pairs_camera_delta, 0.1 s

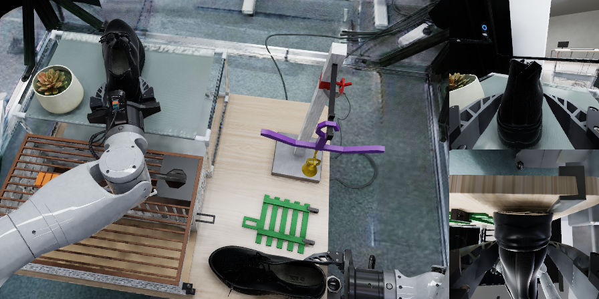R 184 291 829, -94 1 34, -16 87 -46, 75. L -228 -146 836, -19 -76 61, 98 -17 9, 72. Camera 928, 0 -46 -89

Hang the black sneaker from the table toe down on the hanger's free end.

R: position x=+7 y=-8 z=-12 rotation rx=-0.1 ry=+2.5 rz=-1.3 grip=-41 | L: position x=+2 y=-9 z=-16 rotation rx=-3.0 ry=+0.8 rz=+0.7 grip=-41
